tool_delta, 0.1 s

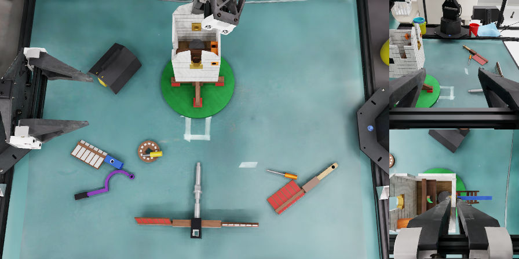R -7 533 336, -50 87 0, 0 0 100, 5. L -185 514 161, 99 15 -2, -2 -3 -100, 67. Camera 786, -2 98 22, 100 2 0

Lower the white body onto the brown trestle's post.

R493500510500499500495 L500500500500500500500
